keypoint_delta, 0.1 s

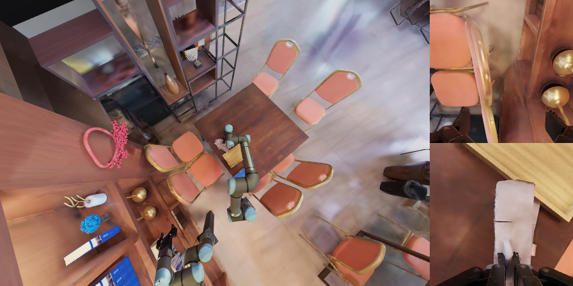R 102 1333 343, -6 99 -15, -35 -16 -92, 10. L -350 1014 -405, -29 87 39, -80 1 -61, 87. Camera 1445, 0 97 24, 100 0 0

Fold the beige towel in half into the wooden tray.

R511472482502498497516502512
